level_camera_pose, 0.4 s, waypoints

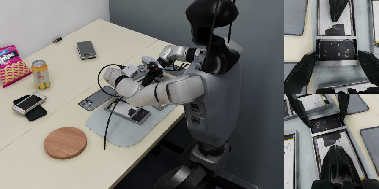R 8 890 1230, -64 62 -46, -57 2 82, 2. L -40 891 1172, 40 80 45, 76 -1 -65, 76. Camera 910, 0 61 79, 100 0 0
R502723557436562454443502582002 L490723543540580545576499435076

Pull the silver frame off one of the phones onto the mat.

R505727557439565454445507583001 L490721543541579546576498435035
